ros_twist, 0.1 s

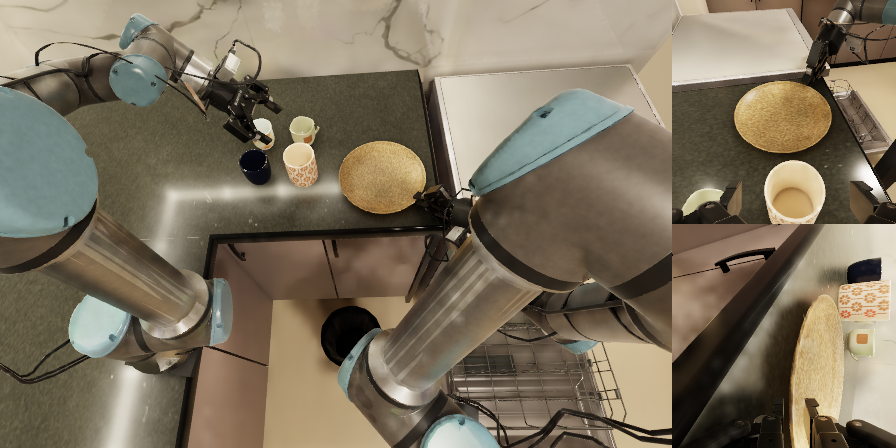R 507 -156 884, 36 80 -48, 19 44 88, 20. L 502 205 1045, 11 -69 -72, -99 -16 0, 88. Camera 33 -155 1662, 40 21 -89, 33 -94 -7

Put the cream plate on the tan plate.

right_twist: {linear: {x: -0.012, y: -0.023, z: 0.004}, angular: {x: 0.00, y: 0.00, z: 0.00}}
right_gripper: {position: 0.019}
left_twist: {linear: {x: 0.000, y: 0.000, z: 0.000}, angular: {x: 0.00, y: 0.00, z: 0.00}}
left_gripper: {position: 0.088}
